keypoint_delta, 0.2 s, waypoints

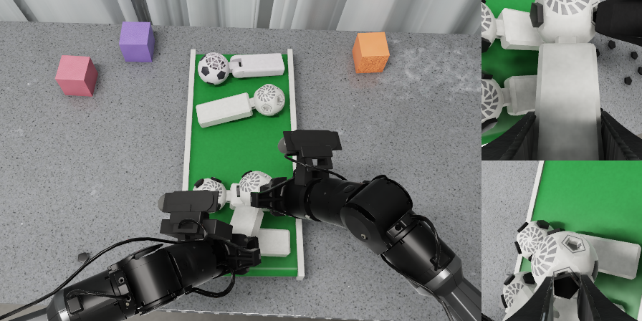R 44 677 262, -47 79 39, 88 42 22, 18. L -10 691 183, 50 76 40, 86 -49 -16, 44. Camera 850, -1 91 42, 100 1 0

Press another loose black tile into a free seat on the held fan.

R500499501504503501495498499 L500500500462521507538478493
